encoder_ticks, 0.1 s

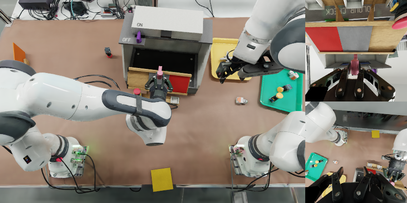R joints 54 -36 -6 -125 3 83 -139, 212 -275 465, -16 -2 -99, -14 99 0, 70. L joints -51 15 -32 -126 97 100 46, 325 -11 300, 97 -9 -20, 11 99 6, 26. Camera -88 16 1042, 35 1 -94, 0 -100 -1
2658,1641,1975,631,2083,2988,466,70,1465,2215,1679,613,3153,3191,2566,26

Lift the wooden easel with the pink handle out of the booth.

2651,1687,1940,712,2070,2941,430,70,1445,2154,1652,554,3111,3165,2512,0
